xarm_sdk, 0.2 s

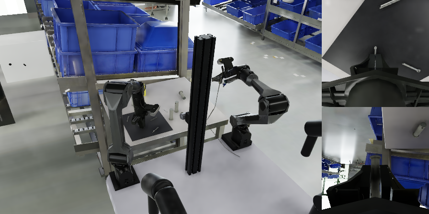R 237 -328 189, 79 -13 -60, 13 99 -4, 13. L 236 126 14, -6 -7 -100, 71 -70 0, 2. Camera -811 448 870, 77 -31 -56, -38 -93 0
right.set_servo_cartesian([236.6, -328.2, 189.4, -176.3, 53.0, 175.6])
right.set_gripper_position(128)
left.set_servo_cartesian([236.4, 125.7, 14.4, 179.8, 5.2, 45.3])
left.set_gripper_position(15)

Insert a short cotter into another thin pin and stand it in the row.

right.set_servo_cartesian([236.5, -328.3, 189.3, -176.2, 52.9, 175.6])
right.set_gripper_position(0)
left.set_servo_cartesian([240.3, 124.5, 29.6, 179.5, 4.9, 49.4])
left.set_gripper_position(6)
